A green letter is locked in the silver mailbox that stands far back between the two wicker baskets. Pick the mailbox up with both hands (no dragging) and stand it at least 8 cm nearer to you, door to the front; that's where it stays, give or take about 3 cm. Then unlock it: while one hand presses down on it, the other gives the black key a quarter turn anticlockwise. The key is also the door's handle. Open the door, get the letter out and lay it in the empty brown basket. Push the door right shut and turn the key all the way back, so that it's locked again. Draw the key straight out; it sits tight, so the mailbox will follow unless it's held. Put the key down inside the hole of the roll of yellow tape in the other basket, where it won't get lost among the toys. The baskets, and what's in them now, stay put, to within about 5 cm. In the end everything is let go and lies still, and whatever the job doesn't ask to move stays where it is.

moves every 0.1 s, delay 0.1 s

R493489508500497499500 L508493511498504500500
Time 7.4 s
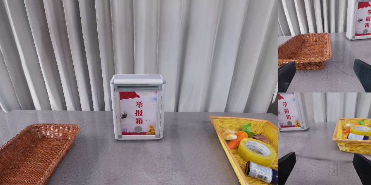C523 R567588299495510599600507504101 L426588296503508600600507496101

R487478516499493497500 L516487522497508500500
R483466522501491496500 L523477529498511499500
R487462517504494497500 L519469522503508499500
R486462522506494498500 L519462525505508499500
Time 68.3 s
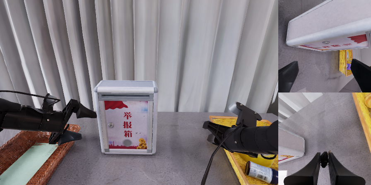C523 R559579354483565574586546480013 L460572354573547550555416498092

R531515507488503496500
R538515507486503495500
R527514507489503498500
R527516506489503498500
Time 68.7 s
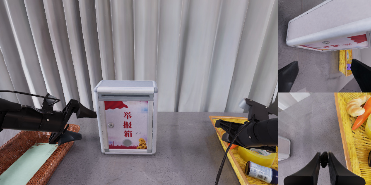C523 R571579355492572569590535475013 L460572354573547550555416498092

R530517506488503497500
R537517507486503495500
R525516506489502498500
R525518505488502498500
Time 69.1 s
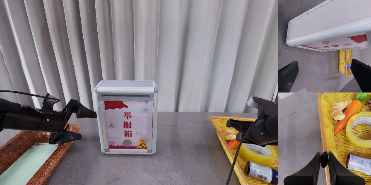C523 R583580356502578563593522470013 L460572354573547550555416498092

R529520505487502497500
R534520506487502496500
R524519505489502499500
R519519504490502500500
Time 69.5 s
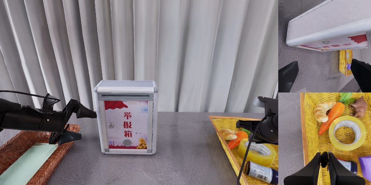C523 R594583356511583555594510467013 L460572354573547550555416498092

R516518504491502501500
R516518504492502501500
R513517503492502501500
R510517503493501502500
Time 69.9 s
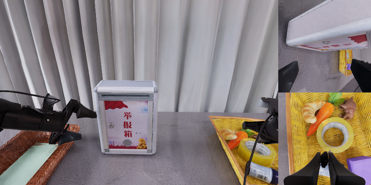C523 R601584357517585550594502466013 L460572354573547550555416498092

R507516503493501503500
R506516503494501504500
R505516503494502504500
R504516502494502504500
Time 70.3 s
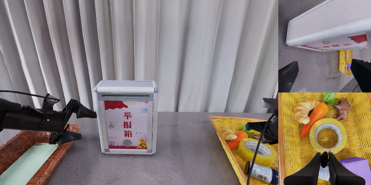C523 R605585357520586547594497465013 L460572354573547550555416498092

R504516502494502504500
R501516502495501504500
R499515502496501505500
R497514502496501506500
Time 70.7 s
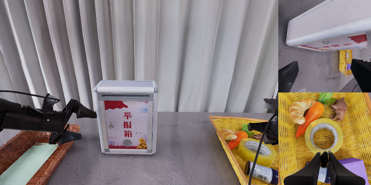C523 R608586357522587545594495465013 L460572354573547550555416498092

R496514502497501506500
R496514502497501506500
R495514502497501506500
R495512502497501506500
